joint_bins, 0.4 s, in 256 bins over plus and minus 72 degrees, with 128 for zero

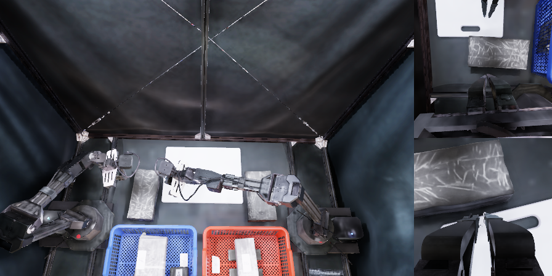R joints -17 35 -14 3 28 -4, 181 149 92, 15 63 -76, 97 -24 -1, 0. L joints 71 -26 50 -25 59 76, 182 325 122, -1 -40 -92, -100 -9 4, 0. Camera -211 -1 1255, 46 -2 -89, 1 -100 3

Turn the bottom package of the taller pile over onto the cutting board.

126 132 125 131 127 125 0 135 134 130 120 120 141 3
